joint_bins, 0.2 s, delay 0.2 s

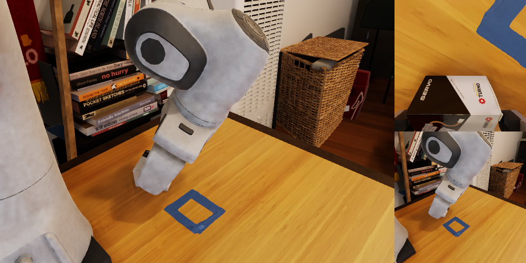R joints -11 13 5 -167 51 149 46, 213 10 33, -28 45 -85, -85 -53 0, 77. Camera -33 -352 374, 58 61 -54, 71 -71 -3

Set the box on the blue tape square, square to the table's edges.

128 128 128 128 128 128 128 233
